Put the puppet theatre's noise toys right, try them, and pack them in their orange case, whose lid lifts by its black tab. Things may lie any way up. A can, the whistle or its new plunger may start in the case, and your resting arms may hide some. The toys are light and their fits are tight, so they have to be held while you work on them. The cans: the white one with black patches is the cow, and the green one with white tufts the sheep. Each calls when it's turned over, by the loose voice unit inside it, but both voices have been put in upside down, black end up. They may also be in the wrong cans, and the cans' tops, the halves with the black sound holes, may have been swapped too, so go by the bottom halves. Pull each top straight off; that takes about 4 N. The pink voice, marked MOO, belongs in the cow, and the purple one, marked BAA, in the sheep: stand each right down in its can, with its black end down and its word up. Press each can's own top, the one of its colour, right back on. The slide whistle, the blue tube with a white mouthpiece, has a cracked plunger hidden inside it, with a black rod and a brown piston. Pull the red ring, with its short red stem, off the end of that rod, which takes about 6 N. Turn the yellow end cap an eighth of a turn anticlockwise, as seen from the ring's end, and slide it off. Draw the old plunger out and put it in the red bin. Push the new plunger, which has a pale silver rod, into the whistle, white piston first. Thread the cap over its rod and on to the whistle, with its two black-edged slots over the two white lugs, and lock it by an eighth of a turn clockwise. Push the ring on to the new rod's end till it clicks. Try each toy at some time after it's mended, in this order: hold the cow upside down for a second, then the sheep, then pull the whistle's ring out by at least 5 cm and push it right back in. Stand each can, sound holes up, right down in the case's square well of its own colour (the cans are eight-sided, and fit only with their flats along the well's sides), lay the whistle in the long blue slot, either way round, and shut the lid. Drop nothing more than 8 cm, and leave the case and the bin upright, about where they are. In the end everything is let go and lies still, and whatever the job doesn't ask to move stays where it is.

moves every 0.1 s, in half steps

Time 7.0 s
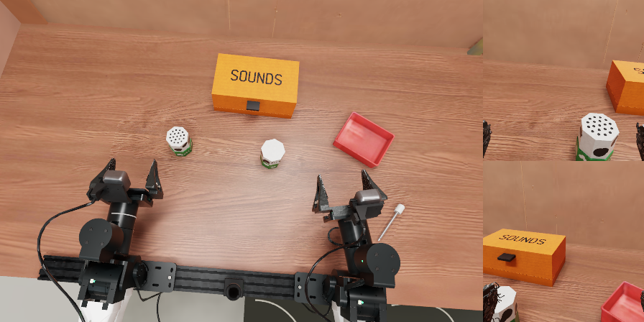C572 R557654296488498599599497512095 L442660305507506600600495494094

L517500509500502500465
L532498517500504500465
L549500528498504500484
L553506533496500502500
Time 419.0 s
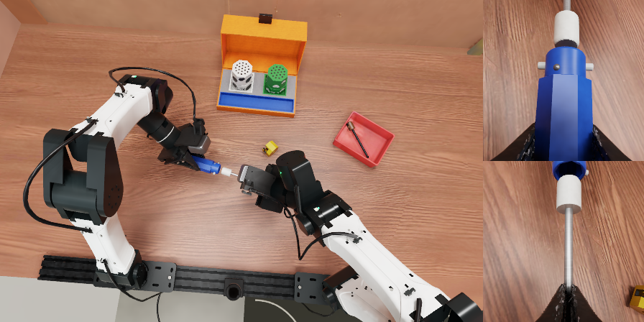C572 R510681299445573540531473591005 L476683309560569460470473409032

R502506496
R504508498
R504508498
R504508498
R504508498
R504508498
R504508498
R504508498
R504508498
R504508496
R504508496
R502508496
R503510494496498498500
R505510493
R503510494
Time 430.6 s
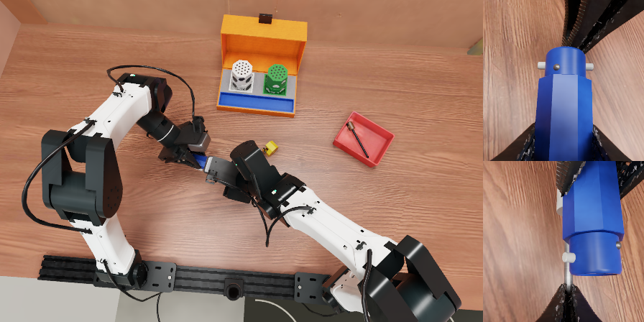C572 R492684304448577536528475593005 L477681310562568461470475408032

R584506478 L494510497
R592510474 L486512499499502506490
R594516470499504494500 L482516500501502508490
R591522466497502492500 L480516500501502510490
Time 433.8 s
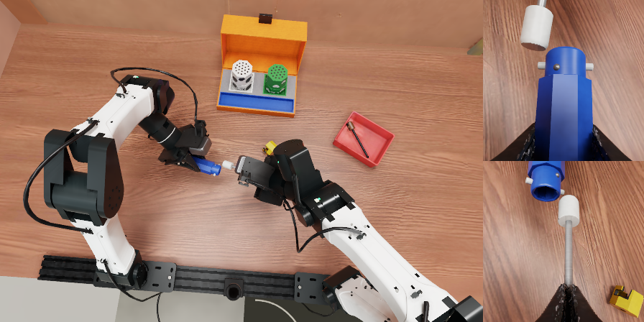C572 R510675302449575541531472591005 L477683308559570459468474409032

R509524485493498495500 L500498504
R509524485493498495500 L500498504
R509524485496498496500 L498500504
R509524485496498496500 L498500504
R509524485493498495500 L498500504
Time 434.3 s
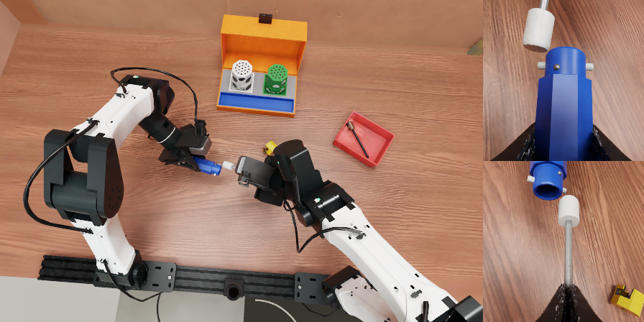C572 R510675301449576541531472591005 L477683309559569459468474409032

R507522485496498496500 L498500504
R507522485496498496500 L498500504
R507522485496498496500 L498500504
R509522487496498496500
R509522487496498496500
R507522485496498496500
R507522485496498496500
R507522485496498496500
R509522485496498496500
R509522485496498496500
R512532479493496493500
R515542471491496491500
R514540473491496491500
R514534477491496493500
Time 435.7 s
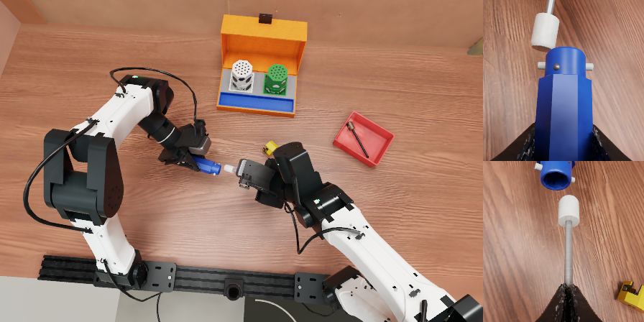C572 R511677300450577539530473592005 L477683309560569459469473409032

R507516489498498496500
R502504498500498498500
R502504496
R502504498
R502504498
R504504498
R502504496
R502504496
R502504496
R504504498
R502504498
R502504496
R502504496
R502504496
R502504496
R510506495505498506500
R516506495509498513500
R517514486507496515500
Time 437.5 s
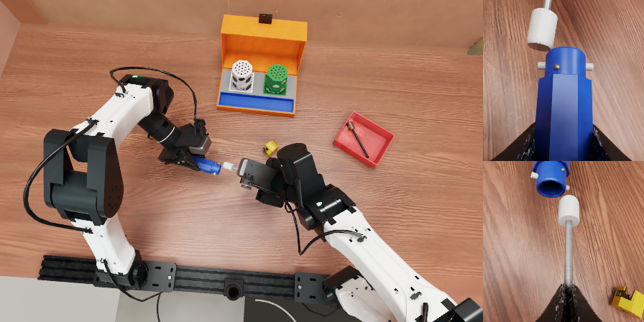C572 R511676301446572542531471590005 L477683309560569460469474409032

R516520478503494516500
R510520479503492516500
R510520479503492516500
R510520479501492516500
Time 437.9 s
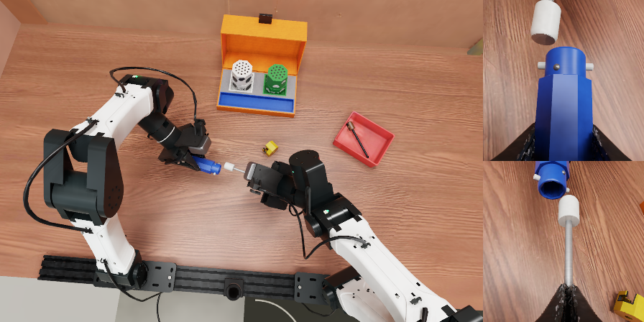C572 R511677300439566544533470590005 L477683309560569460469474409032

R510520479501492514500
R508518477501492514500
R506518477503492514500
R508524479497494514500
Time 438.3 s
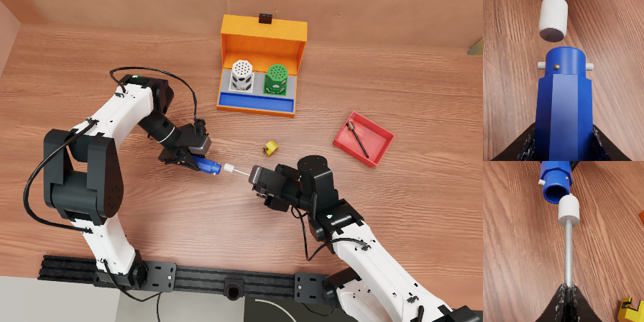C572 R512678300432558545533469589005 L477683309560569460469474409032

R510534477491496513500
R508532479491496509500
R508532479490498503500
R503518484492498501500
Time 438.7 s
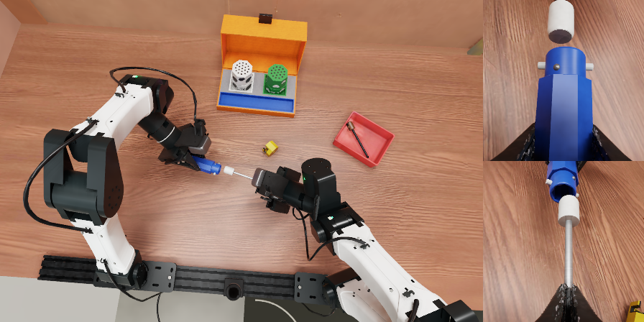C572 R512680299428554543532471590005 L477683309560569460469474409032

R499508490496498500500
R499508490
R499508490
R501508492
R501508492
R501508492
R501508492
R501508492
R501508492
R501508492
R501508492
R501508492
R501508492
R501508494
R501510492494498501500
R501510490494498501500
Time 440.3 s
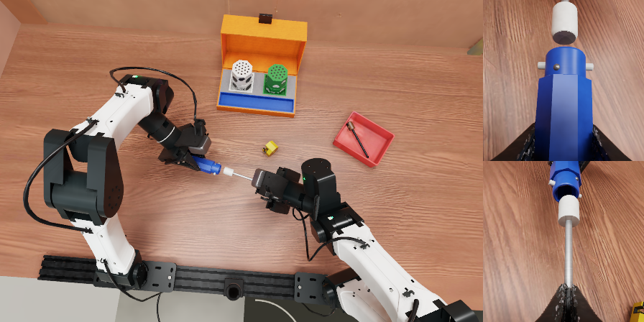C572 R511680298427555542531473591005 L477683309560569460469474409032

R501508490
R501508492
R502506498
R502504500500500498500
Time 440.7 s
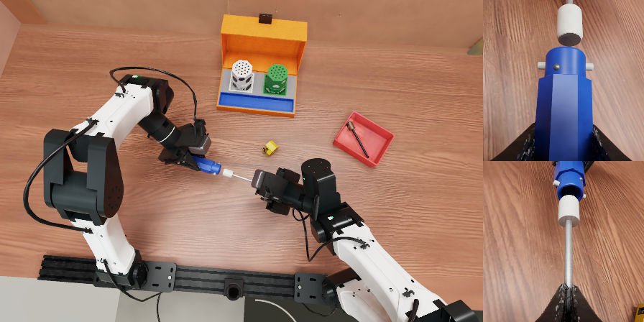C572 R511680297427555540531474591005 L477683309560569460469474409032

R502504502
R502504502
R502504502
R502504502
R502504502
R502504502
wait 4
R497496508504502498500
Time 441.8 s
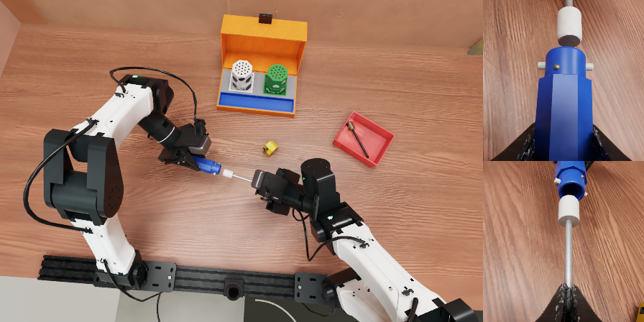C572 R511681297427555540531474592005 L477683309560569460469474409032

R493494515506504497500
R493492515506504499500
R493490513
R494492505502500502500
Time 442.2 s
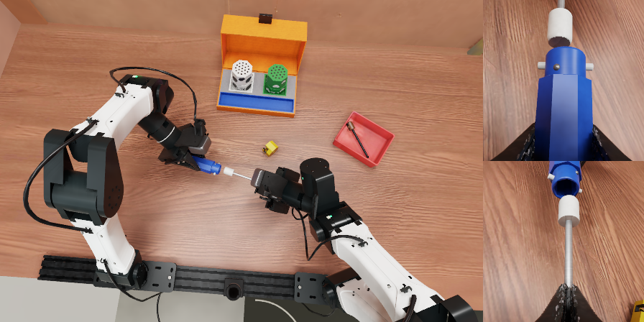C572 R511681298428556542532472591005 L477683309560569460469474409032

R496496500498498502500
R496496498
R494494499
R492492499
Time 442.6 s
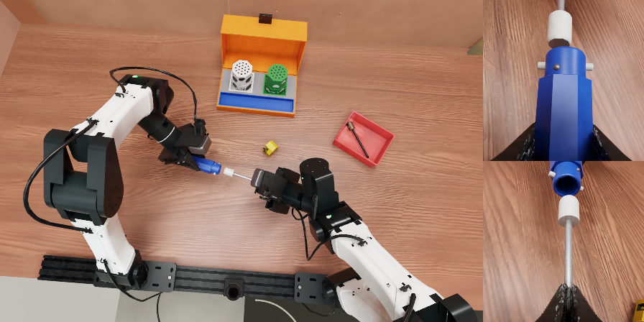C572 R512682298429556542532473591005 L477683309560569460469474409032

R494492501
R494492501
R492492499
R492490499
R492490499
R494490501
R494490501
R494490501
R492490501
R492490501
R490484499
R486480499503496506500
R486478501503496506500
R486476505505496506500
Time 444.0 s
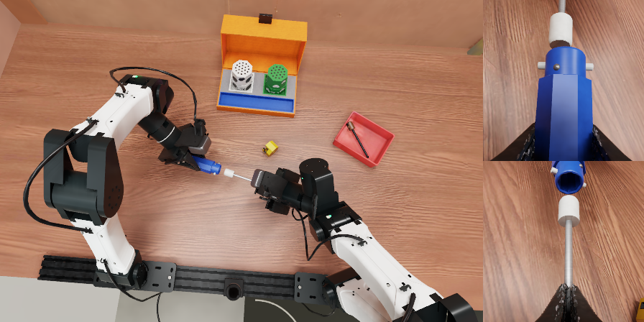C572 R512682298429557541532474591005 L477683309560569460469474409032

R490482505505498506500
R494486505502498504500
R494488505
R492486503
R492486503
R492486503
R492486503
R492486503
R492486503
R492488503
R492488505
R494490505
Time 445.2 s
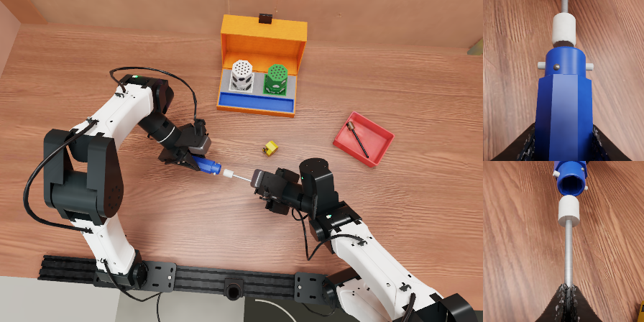C572 R511682298428556540531474592005 L477683309560569460469474409032

R496490504
R497490506
R496490504
R496490504
R496492504
R496492504
R496492504
R499492506
R499492506
R496492504
R496492504
R498492504
R498494504
R498494504
R498494502
R498494502
R498494504
R498494504
R496494502
R496494502
R498494504
R498490504504502502500
R498486502
R500486502
R500486502
R500492504
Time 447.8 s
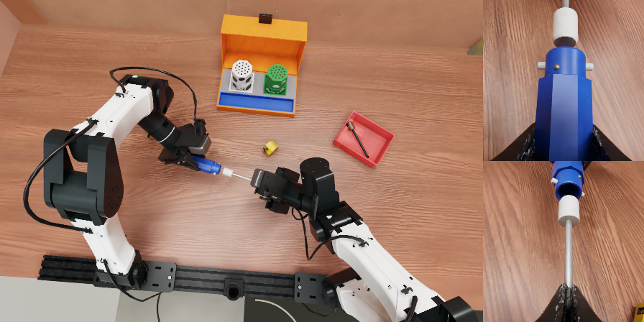C572 R511680298427555541531473591005 L477683309560569460469474409032

R500494504
R500494504
R500494504
R500494504
R500494504
R498494504
R500494502
R500496502
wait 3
R495500508
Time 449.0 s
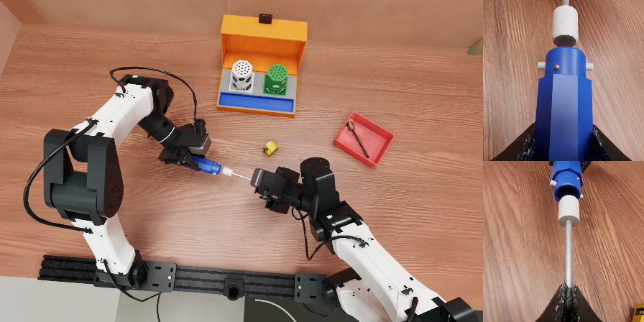C572 R511680298427555541531473591005 L477683309560569460469474409032

R487500513
R483502514
R485508509
R487510507
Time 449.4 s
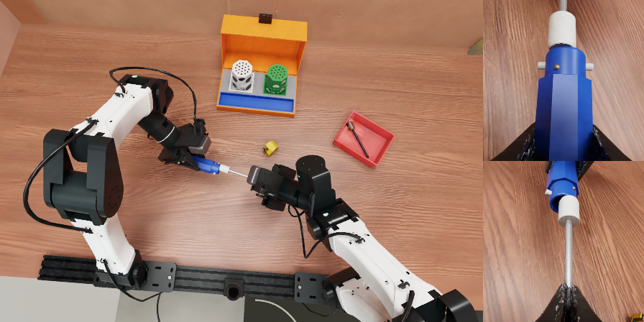C572 R509679300427554542531472591005 L476683309560570460469474409032

R485508507
R483506508 L504498498
R481504508 L508496497
R484502505 L508496497
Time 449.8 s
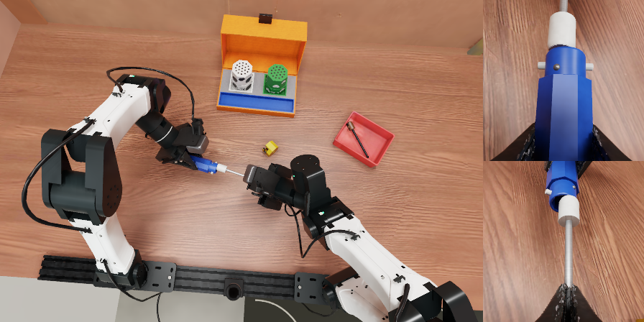C572 R507680300428555542532473591005 L475683310558571461471473408032

R488500505 L512494497
R494498501 L514492497499502492490
R496496496 L514492497499502492490
R496496496 L514492497499502492490
R496496496 L514492497499502492490
R494496497 L514494497499502494490
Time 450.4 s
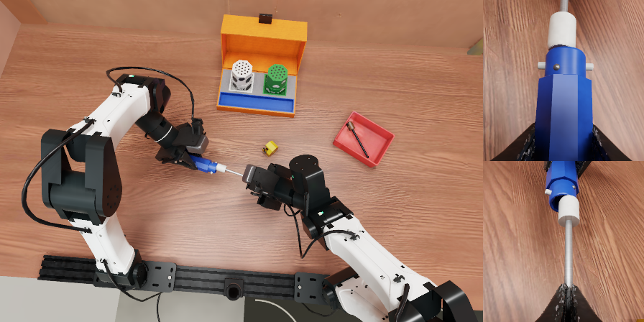C572 R507680300428555542532473591005 L474683310558571461471474408032

R494496497 L514494495497502494490
R494496497 L514494495497500494490
R494496497 L514494495497500494490
R494496497 L514494495497502494490
R494496497 L514494495497502494490
R494496497 L512494495499502494490
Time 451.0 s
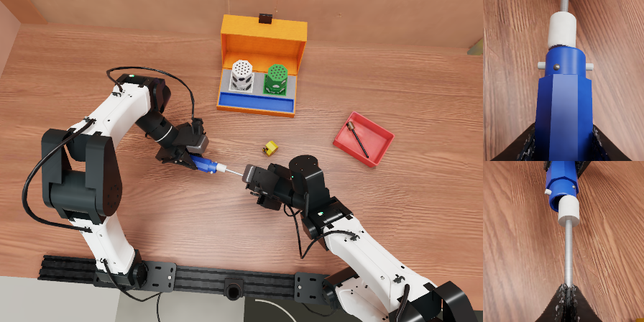C572 R507680300429556543533472590005 L475684310558571461471474408032

R494496497 L512492495499502494490
R494496497 L514492495497500494490
R494496497 L514492495497500494490
R494496497 L512492495497500494490
R511506493498500500500 L514492495497500494490
